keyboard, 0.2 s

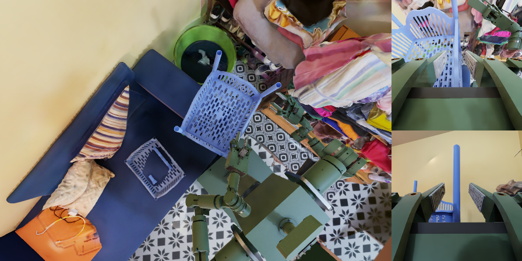R 411 999 201, -77 -50 39, 45 0 89, 52. L 240 1011 7, 30 64 71, 87 13 -48, 39. Camera 1640, 0 100 4, 100 0 0

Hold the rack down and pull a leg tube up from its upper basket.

R> a18 r12 w9 x7 L> d5 f17 w9
